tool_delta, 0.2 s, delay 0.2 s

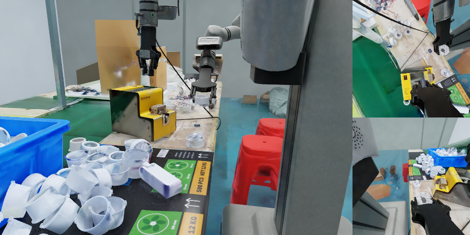R 90 165 854, -16 63 -76, -98 1 21, 50. L -91 72 829, -4 100 2, 78 4 -63, 21. Camera 274, 0 26 96, 100 0 0

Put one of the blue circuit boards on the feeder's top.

R518501548499500499489 L484464499502501495489
